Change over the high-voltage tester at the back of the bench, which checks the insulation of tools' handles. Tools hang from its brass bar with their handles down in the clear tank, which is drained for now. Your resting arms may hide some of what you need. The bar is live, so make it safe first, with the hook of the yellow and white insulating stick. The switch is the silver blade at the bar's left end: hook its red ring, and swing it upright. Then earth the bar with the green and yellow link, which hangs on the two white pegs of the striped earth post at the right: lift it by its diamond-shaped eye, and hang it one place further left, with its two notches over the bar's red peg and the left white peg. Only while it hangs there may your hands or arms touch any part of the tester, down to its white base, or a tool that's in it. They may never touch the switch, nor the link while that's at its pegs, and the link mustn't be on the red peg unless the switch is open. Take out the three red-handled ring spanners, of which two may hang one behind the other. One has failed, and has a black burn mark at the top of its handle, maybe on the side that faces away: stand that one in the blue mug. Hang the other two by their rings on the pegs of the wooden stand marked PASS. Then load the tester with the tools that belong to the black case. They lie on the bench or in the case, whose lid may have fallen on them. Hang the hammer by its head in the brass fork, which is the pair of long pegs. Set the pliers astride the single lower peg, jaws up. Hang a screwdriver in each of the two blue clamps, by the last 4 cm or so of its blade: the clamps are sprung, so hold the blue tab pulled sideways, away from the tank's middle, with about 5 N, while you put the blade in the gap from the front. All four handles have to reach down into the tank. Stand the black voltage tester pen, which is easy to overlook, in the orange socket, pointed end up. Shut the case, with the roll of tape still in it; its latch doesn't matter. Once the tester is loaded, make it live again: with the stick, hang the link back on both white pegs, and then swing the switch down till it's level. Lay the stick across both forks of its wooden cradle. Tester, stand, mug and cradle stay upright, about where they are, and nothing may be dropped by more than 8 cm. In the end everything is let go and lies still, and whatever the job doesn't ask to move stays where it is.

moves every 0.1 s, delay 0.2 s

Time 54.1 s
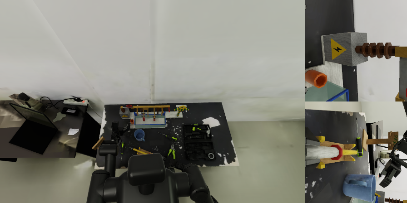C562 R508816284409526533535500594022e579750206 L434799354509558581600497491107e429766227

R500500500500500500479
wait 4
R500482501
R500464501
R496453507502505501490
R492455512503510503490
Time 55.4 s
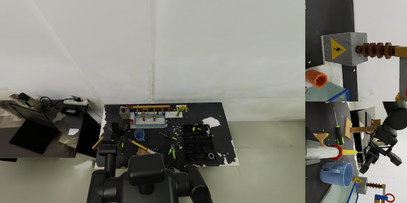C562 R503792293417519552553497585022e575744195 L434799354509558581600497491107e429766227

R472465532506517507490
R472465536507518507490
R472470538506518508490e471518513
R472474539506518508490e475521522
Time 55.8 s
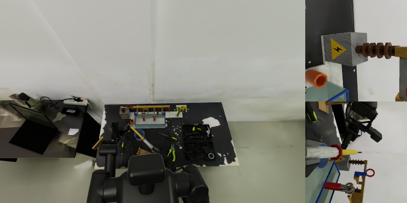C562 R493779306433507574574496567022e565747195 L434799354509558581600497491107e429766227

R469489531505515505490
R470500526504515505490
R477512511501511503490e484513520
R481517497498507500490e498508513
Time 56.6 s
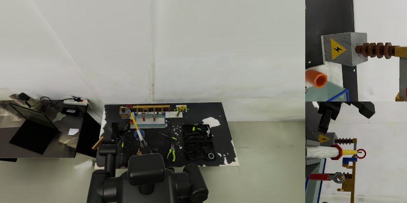C562 R477780318461500592592500539022e550756205 L434799354509558581600497491107e429766227

hold
hold
hold
hold
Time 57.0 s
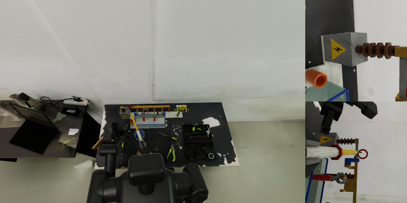C562 R476781317461500592592500539022e551757207 L434799354509558581600497491107e429766227

R499497511501500500490
R498494522502499501490
R496492527e507513528
R495493526e509513530
R492489517
R494486510501498500490
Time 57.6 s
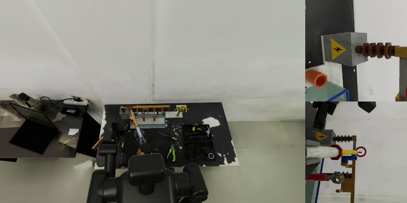C562 R475779326461498592592500539022e552760213 L434799354509558581600497491107e429766227

R498483506500496500490e518504515
R500479506500495501490e527505519
R500477508502491500490
R499478510502489500490
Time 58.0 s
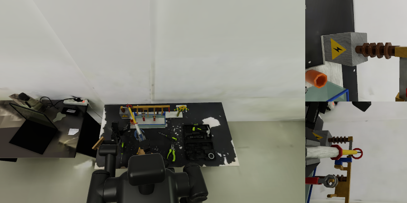C562 R474773330457499590590501543022e557762220 L434799354509558581600497491107e429766227

R498482513501487500490
R496484516501487500490e525502534
R491489513501490500490e518503535
R484492509502492499490
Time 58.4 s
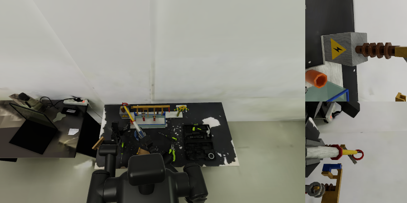C562 R472767334441499581581502559022e564763228 L434799354509558581600497491107e429766227

R480499503501496500490
R483501502
R485502500e497502512
R492500499e504500513
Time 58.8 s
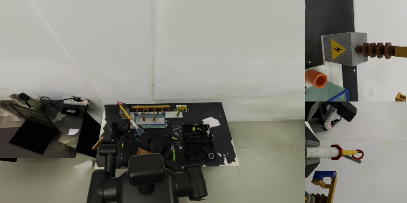C562 R466766336437498577577500563022e566764236 L434799354509558581600497491107e429766227

R493500499
R493502499
R492502499
R492502500e501500510
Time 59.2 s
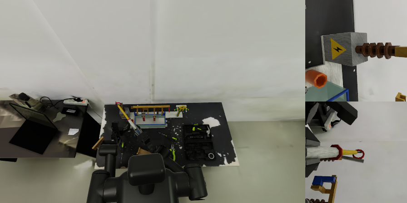C562 R463767336437498577577500563022e566764240 L434799354509558581600497491107e429766227

R492502500e502500513
R493501500
R496500499
R498499499
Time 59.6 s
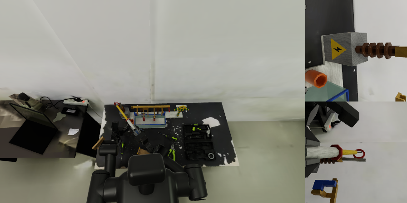C562 R461768336437498577577500563022e565765242 L434799354509558581600497491107e429766227

hold
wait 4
R506500499
R512499499
R516502494
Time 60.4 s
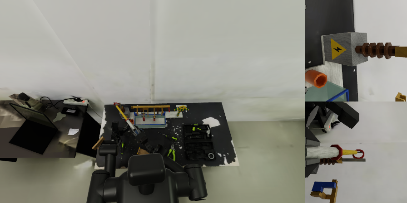C562 R461768336436497577577500564022e566764242 L434799354509558581600497491107e429766227

R517504490
R521508481e523493487
R526510474e528490482
R532506468499504499490
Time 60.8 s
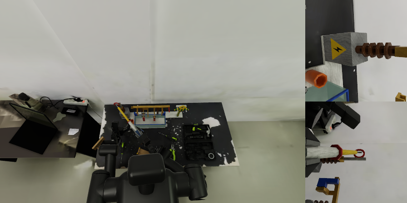C562 R467769332436497577577500564022e572762238 L434799354509558581600497491107e429766227

R538499466499508499490
R543492465500511500490
R546490466500513500490
R548492469499514500490e522475460
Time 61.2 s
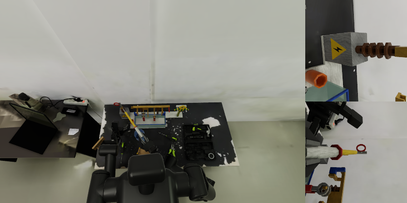C562 R484768317446497584584499554022e584755225 L434799354509558581600497491107e429766227

R550495473499514500490e520473463
R554500479499514500490
R556502483499514500490
R558504486500514499490
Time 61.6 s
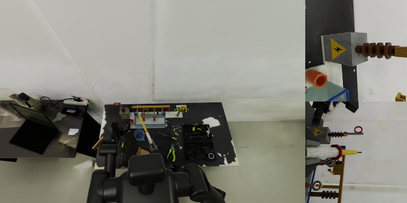C562 R501766308462497592592501538022e592747215 L434799354509558581600497491107e429766227

R558505487500514499490
R558507490500514499490
R557508492499514499490
R556513500499514499490e504487489
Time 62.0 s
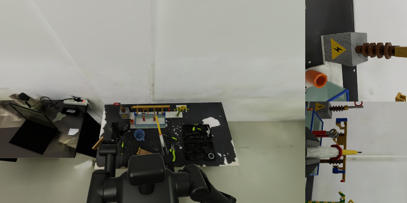C562 R527768303484497599599501516022e599737208 L434799354509558581600497491107e429766227

R554516507500514499490e498494491
R549518512500513499490
R543517515500511499490
R532512513500508499490
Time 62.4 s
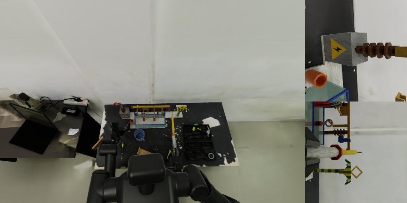C562 R545773304500498600600501500022e601734206 L434799354509558581600497491107e429766227

R523507511501507499490
R513502506501504500490
R506500503
R503499502
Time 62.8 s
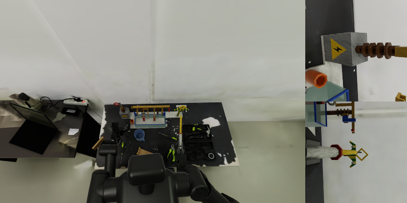C562 R554777308509498600600501491022e600735207 L434799354509558581600497491107e429766227

R502499502
R502499502
R502499502
R502499502
R502499502
R502499501
R502499501
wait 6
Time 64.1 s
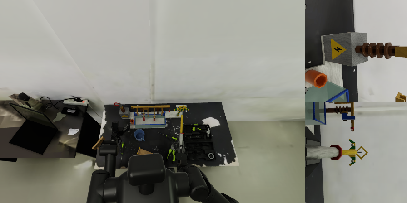C562 R555777309509498600600501491022e600736208 L434799354509558581600497491107e429766227

hold
R501498511
R502495523
R502490529
R502490527
R501489518
R500487511
